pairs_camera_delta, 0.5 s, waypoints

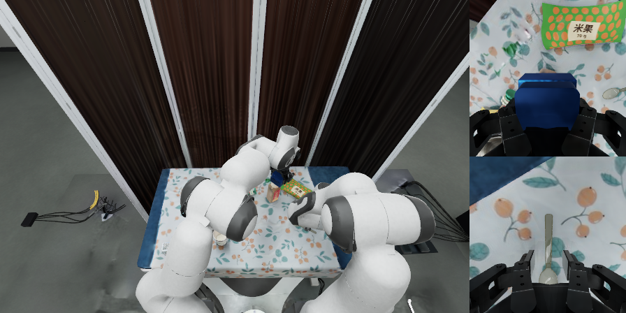R 363 339 1127, 2 65 76, -45 68 -58, 36. L 223 109 1143, 1 65 76, 72 52 -46, 59. Camera 1124, -1 -66 -75

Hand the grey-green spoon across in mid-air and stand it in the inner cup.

L: position x=-2 y=-20 z=-29 rotation rx=-0.5 ry=-0.2 rz=+0.2 grip=-40
